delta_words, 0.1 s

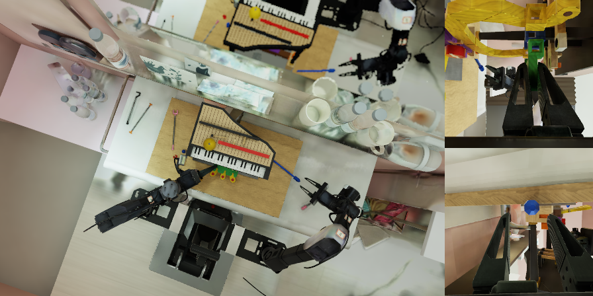R 361 1203 -85, -67 51 54, -63 -1 -77, 35. L -31 1060 -12, 88 0 47, 0 -100 0, 8. Camera 1296, 0 100 6, 100 0 0

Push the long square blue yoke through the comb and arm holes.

R left 15 down 4 away 7 ccw 1 close 1 L right 0 close 8
